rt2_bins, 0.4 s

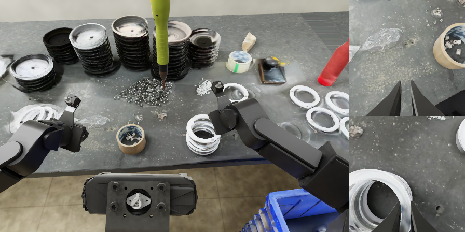R 468 -150 89, 48 22 -85, 43 -90 1, 12. L 409 247 94, 58 -20 -79, -33 -94 0, 12. Camera 22 -28 665, 63 1 -78, 3 -100 0

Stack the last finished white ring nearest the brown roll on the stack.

0 129 128 128 128 128 127 186 128 128 128 128 128 128 223
